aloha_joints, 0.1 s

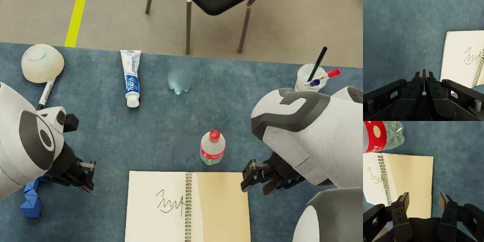R joints 14 1 -20 -158 34 137 -85, 311 -222 74, -22 41 -89, 2 -91 -42, 50. L joints 8 -4 -16 -163 -41 142 -17, 298 158 83, -19 -36 -91, 5 -93 36, 1. Camera 48 -63 1008, 41 2 -91, 4 -100 0
[0.138, -0.077, -0.274, -2.843, -0.720, 2.483, -0.293, 0.02, 0.241, 0.012, -0.350, -2.760, 0.597, 2.390, -1.478, 0.59]

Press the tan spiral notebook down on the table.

[0.061, 0.027, -0.310, -2.802, -1.070, 2.449, -0.024, 0.00, 0.252, 0.066, -0.328, -2.754, 0.668, 2.423, -1.523, 0.59]
